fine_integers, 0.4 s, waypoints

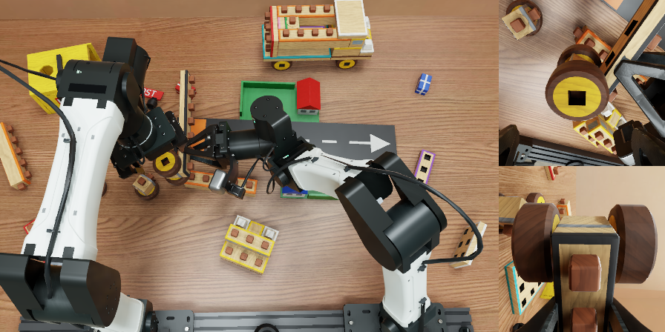R 329 150 144, -1 98 -18, -1 18 98, 31. L 288 190 216, -2 -16 -99, 47 -87 13, 77. Camera 18 44 908, 34 -2 -94, -3 -100 1
32865,14986,14437,298,-24067,-20134,3096,28776,19037,21611,28958,7277,-963,7702

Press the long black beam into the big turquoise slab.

32155,14042,14918,-315,-23796,-20281,1772,31263,17512,25141,26974,7204,-799,7738
